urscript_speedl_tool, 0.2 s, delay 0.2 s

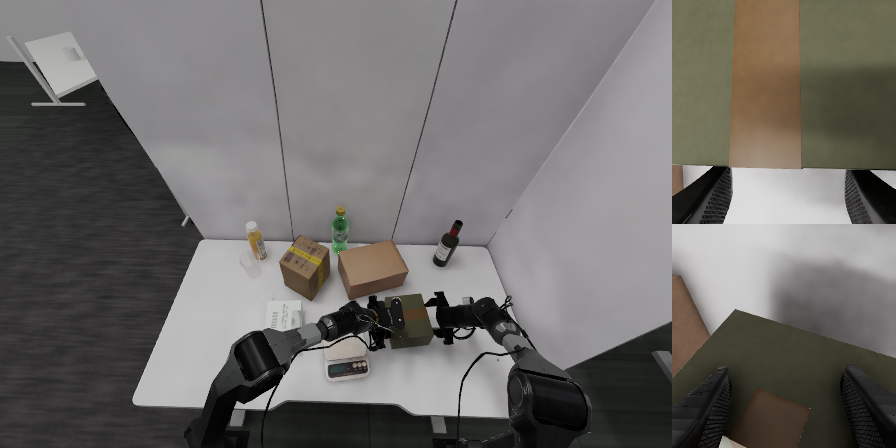R 293 857 374, -40 85 35, 9 42 -90, 60. L 158 859 359, 47 83 28, 11 26 -96, 61. Camera 956, 1 75 66, 100 -1 0

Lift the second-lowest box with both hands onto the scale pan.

speedl(in_tool([0.003, 0.002, 0.002, -0.02, 0.01, -0.02]), a=5) # right
rq_move(98) # right
speedl(in_tool([-0.049, 0.007, 0.021, -0.05, -0.14, -0.01]), a=5) # left
rq_move(99) # left
